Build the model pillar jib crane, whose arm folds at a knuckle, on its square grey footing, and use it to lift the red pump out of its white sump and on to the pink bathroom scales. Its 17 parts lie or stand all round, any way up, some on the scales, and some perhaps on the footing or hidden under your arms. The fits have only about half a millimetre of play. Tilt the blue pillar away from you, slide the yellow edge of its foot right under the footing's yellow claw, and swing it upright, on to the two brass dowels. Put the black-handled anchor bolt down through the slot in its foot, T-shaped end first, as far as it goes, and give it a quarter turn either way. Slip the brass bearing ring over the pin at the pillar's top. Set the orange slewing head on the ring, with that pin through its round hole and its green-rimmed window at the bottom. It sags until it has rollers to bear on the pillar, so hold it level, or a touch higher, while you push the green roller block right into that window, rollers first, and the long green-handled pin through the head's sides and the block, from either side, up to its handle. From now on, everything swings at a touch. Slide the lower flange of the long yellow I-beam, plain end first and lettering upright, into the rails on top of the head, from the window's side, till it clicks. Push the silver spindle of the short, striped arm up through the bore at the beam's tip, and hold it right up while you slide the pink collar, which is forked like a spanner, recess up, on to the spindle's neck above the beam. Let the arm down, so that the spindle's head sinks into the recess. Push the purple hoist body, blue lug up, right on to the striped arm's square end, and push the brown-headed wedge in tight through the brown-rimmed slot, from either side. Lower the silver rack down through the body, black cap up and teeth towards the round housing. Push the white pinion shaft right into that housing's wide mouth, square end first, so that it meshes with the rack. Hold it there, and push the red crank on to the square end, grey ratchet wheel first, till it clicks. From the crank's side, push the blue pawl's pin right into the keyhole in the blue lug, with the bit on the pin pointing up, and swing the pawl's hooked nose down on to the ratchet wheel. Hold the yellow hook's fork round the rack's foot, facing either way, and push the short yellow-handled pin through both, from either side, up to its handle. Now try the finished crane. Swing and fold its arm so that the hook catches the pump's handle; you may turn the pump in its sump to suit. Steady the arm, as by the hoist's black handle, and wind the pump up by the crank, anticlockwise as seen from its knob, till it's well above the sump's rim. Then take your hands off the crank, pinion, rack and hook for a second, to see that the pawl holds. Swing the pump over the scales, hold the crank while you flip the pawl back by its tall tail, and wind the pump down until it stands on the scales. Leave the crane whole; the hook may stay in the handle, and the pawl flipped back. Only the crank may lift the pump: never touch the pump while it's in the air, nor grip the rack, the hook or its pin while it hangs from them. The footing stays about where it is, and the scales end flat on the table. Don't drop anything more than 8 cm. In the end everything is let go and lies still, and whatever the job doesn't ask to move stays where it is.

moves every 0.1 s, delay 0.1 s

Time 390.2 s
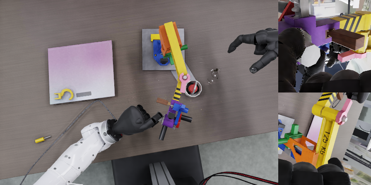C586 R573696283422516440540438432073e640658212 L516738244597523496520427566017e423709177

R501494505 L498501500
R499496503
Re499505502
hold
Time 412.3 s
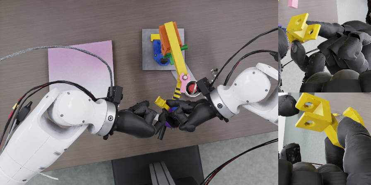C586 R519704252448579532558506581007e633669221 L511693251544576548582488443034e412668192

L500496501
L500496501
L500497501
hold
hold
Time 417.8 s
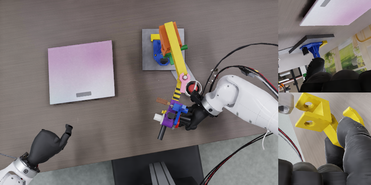C586 R531780247434570526532496595007e618697224 L433755232546585526527459587047e402665146

L483518492493492497500
L483518492493492496500
L478521492491488494500
L483518492493492497500
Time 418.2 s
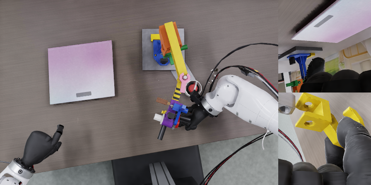C586 R531780247434570526532496595007e618697224 L425761230548585524513466593047e402667147

L483518492493492497500
L478521493491488494500
L483518492493492497500
L483518492493492497500
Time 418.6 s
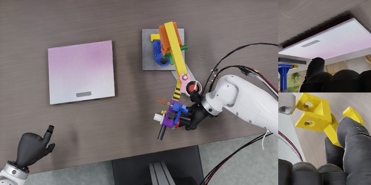C586 R531780247434570526532496595007e618697224 L417768228550584522497476597047e402669148

L478521493491488494500
L484517492493492497500
L486515493494494498500
L485515494494492496500
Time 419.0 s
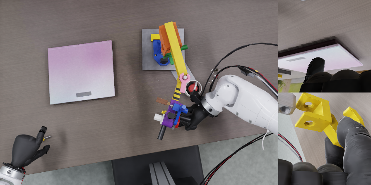C586 R531780247434570526532496595007e618697224 L410774226552583521484486598047e402671149

L485515493494493497500
L489513494495495497500
L491510496496495498500
L493509496496496499500
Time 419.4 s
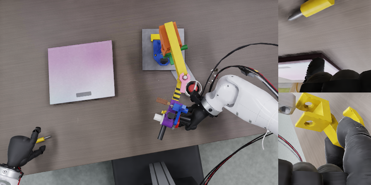C586 R531780247434570526532496595007e618697224 L404778225554582521474493596047e402673151

L495508496497497499500
L496507496497498498500
L496507496497498498500
L495507496498497499500
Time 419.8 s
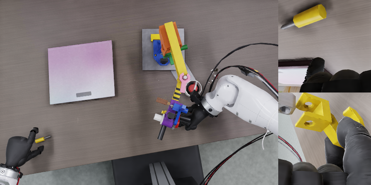C586 R531780247434570526532496595007e618697224 L401780224555581520469497595047e402674151

L496507496498497499500
L498505497
L500503498
L501503498
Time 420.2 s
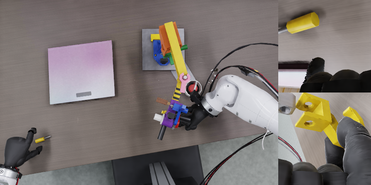C586 R531780247434570526532496595007e618697224 L399782223555581521466499594047e402675152

L501502498
L501502498
L501501499
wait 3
L500503499502501493479
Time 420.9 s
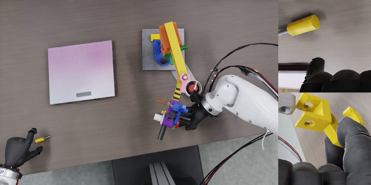C586 R531780247434570526532496595007e618697224 L400782223555581520466499594048e402676152

L500506499504502486479
L498513498503501490493
L499517499501500495500
L502514500
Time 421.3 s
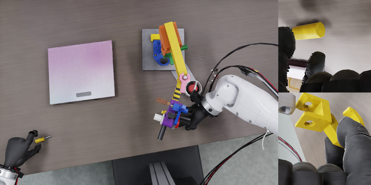C586 R531780247434570526532496595007e618697224 L401785223567571522468500595028e404683156

L501510501
L499505501500500501491
L499502500500500501491
L498501500500500501493
